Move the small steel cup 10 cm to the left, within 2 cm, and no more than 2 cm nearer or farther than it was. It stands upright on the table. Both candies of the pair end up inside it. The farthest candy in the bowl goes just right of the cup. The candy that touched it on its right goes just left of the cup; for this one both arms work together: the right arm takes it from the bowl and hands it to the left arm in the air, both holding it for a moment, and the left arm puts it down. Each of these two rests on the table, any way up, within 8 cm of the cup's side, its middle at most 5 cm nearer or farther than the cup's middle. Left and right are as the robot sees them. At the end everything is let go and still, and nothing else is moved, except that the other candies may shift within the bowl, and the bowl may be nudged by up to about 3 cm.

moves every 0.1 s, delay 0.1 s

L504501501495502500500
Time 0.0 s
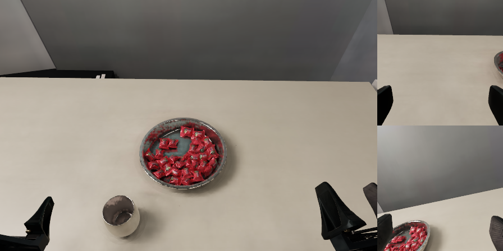C549 R559588301484503599593533515100 L421608304498523597600502501100

L508503502491504500500
L515504503484507501500
L520503504481509501500
L523503504479510502500
L524505504479510502500
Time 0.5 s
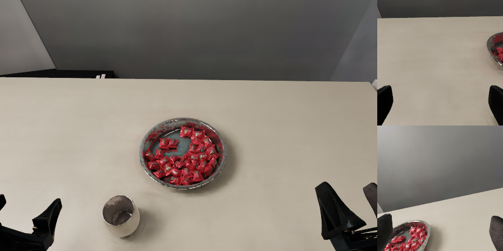C549 R559588301484503599593533515100 L426611306505540592600503493100

L526507503478510503500
L525508503478509504500
L525508502479509506500
L525509502480509507500
L526510501480510507500
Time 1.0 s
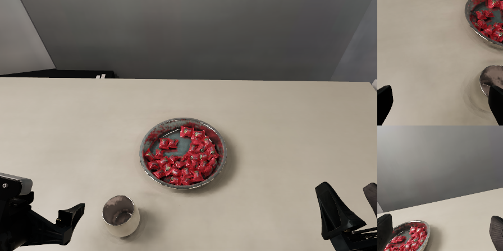C549 R559588301484503599593533515100 L438616307516569571597503475100

L527511500479510507500
L527511498481510507500
L525510496483509506500
L521509496486508505500
L514506497491505503500
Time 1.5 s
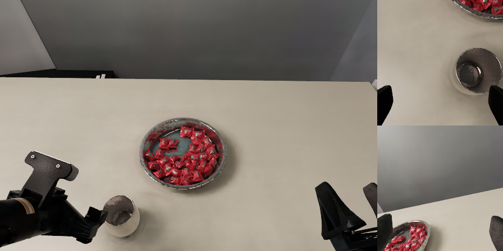C549 R559588301484503599593533515100 L447621306516585551593505463100

L512505497493505503500
L511504497493504503500
L512503497493504503500
L511503498494504502500
L510503498494503502500
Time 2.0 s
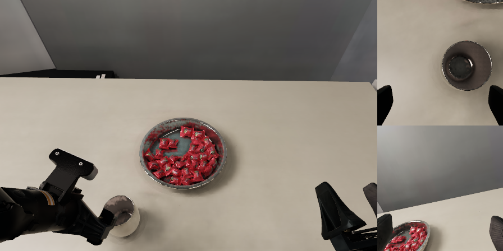C549 R559588301484503599593533515100 L451624305514590541590506457100

L509503498495503502500
L510503497495503502500
L507502498496502501500
L505500498
L504499499
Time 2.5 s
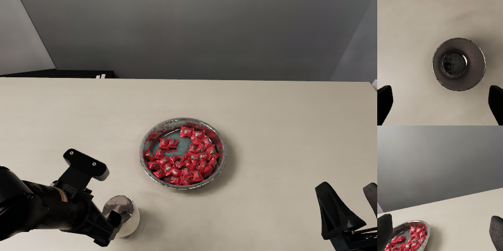C549 R559588301484503599593533515100 L454626304512593535589506454100

L503499499
L503499499
L503499499
L503499499
L503499499
L503499499
L502500500
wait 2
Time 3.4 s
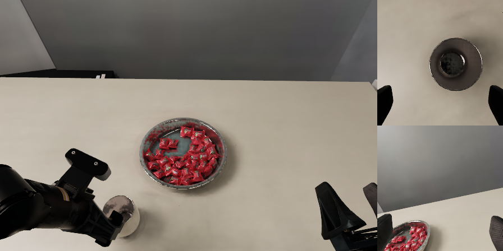C549 R559588301484503599593533515100 L454626304513593534589505454100

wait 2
L507508502
L514516504
L518525507
L516528509
L511527508
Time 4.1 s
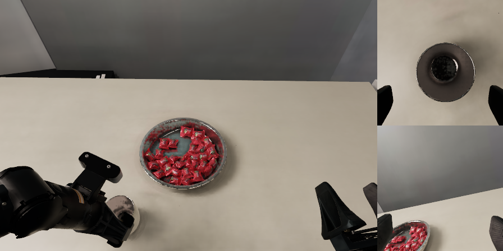C549 R559588301484503599593533515100 L459631305513594532588504454100

L507519506
L504516505
L503514505
L502514504
L501512503
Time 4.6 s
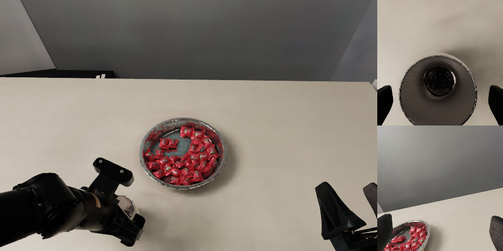C549 R559588301484503599593533515100 L462638307513594533589504454100

L500511503
L500508501
L499508501
L499509502
L499510502
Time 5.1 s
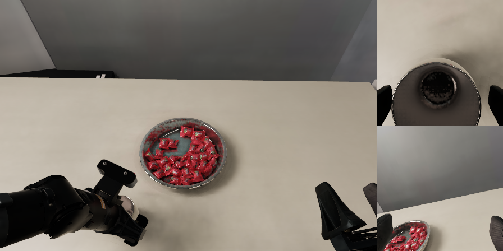C549 R559588301484503599593533515100 L462641309513593533589504454100

L499508501
L498505500
L498503500
L498502500
L498502500
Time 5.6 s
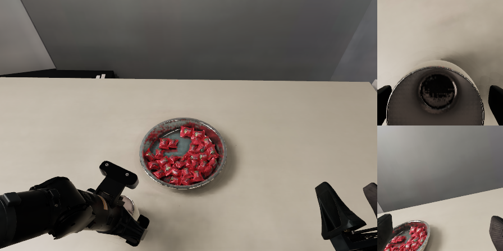C549 R559588301484503599593533515100 L463643309513593533589504454100

L498502500
L498502500
L498502500
L498502500
L498501499
L499501500
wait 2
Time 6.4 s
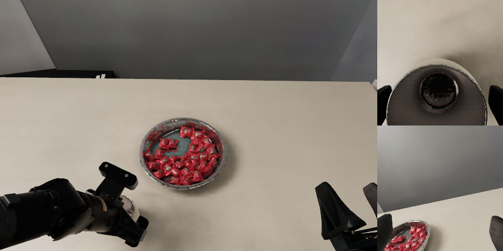C549 R559588301484503599593533515100 L462644309513593534589505454100

L499500500500500500460
L499500500500500500460
L499500499500500500465
L500500500500500500478
L500500499500500500477
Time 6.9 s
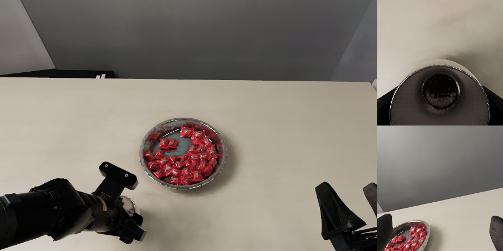C549 R559588301484503599593533515100 L462644309513593534588505454074

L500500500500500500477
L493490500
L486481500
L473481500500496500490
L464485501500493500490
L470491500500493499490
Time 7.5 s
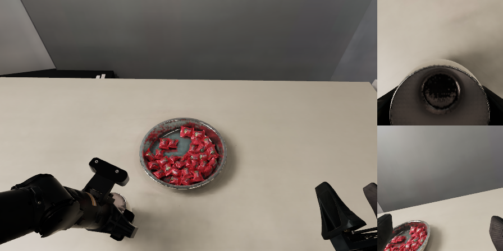C549 R559588301484503599593533515100 L455639310511593535590505457074

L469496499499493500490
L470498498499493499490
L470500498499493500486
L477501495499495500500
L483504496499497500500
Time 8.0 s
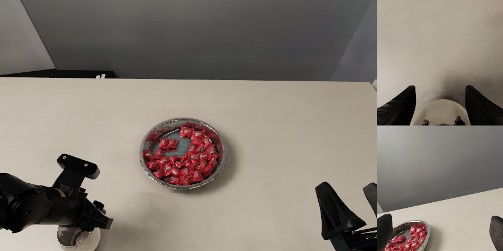C549 R559588301484503599593533515100 L444638310508593536594505466051

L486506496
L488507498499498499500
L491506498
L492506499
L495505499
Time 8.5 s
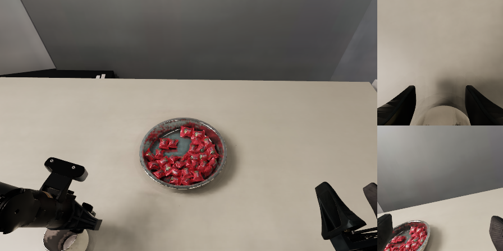C549 R559588301484503599593533515100 L438640310507593536595505469051

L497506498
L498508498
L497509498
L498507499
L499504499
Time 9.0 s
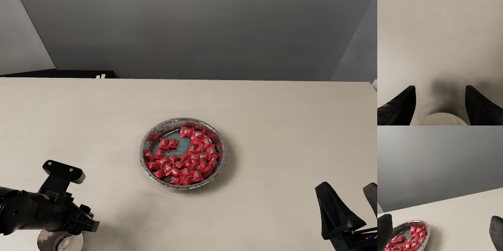C549 R559588301484503599593533515100 L437643310507593536595505468051

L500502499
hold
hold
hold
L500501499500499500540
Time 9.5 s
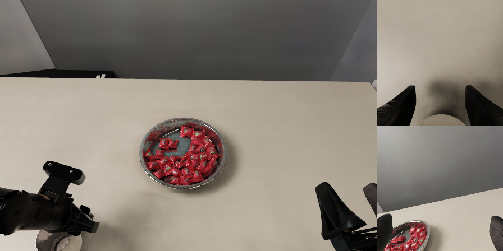C549 R559588301484503599593533515100 L437643310508593536595504468051

L500501499500499500540
L500500500500499500535
L500499501500499500515
L500499501500500500505
hold
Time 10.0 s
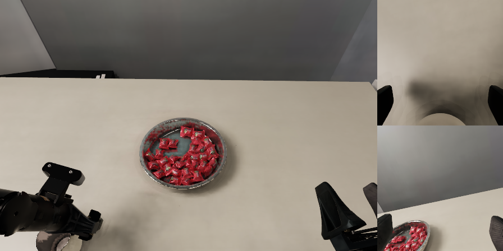C549 R559588301484503599593533515100 L437644309508593536595504469099

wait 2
L497497491498500501500
L494495482497500502500
L492495474495499502500
L491497472495499502500
L492499475495499502500
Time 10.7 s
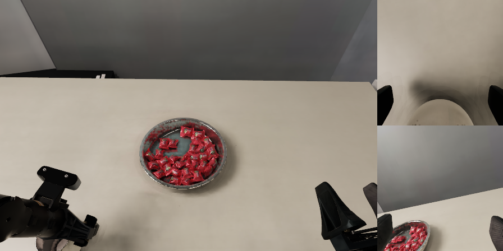C549 R559588301484503599593533515100 L435643305507594533595504470099

L493501479496499501500
L494502483497499501500
L494502486
L495502488
L496502489
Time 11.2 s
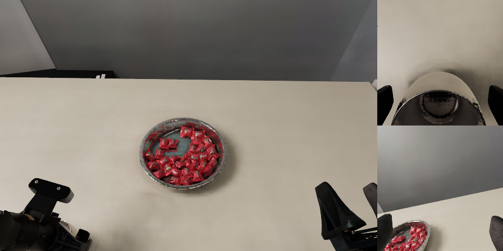C549 R559588301484503599593533515100 L433643298506595529595504470099

L496502489498500501500
L496502489
L496502490
L497501493
L497500495
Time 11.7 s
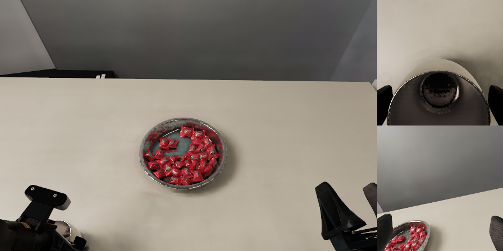C549 R559588301484503599593533515100 L432644294505596528596503471099

L498500497
L498500497
L498500497
L498500497
L498499497
L499499497
L499500497
L498500498
L498499498
L499499498
L499500498
L499500498
L499499498
L499499498
L498500498
L499500498
L499499498
L499499498
L498499498
L498500498
L499500498
L499499498
L499499498
L499500498499500501461
L499500498499500501461
